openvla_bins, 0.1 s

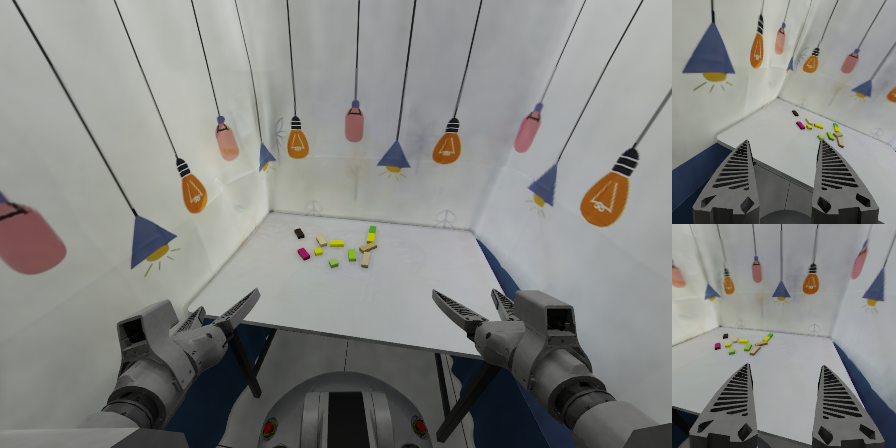R 280 154 503, -1 -21 98, 100 -1 1, 119. L -233 171 504, 0 -19 98, 94 -32 -7, 119. Base. Camera 588, -1 -84 -55

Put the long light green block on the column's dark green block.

128 128 128 128 128 128 252 128 128 128 128 128 128 253 132 129 129
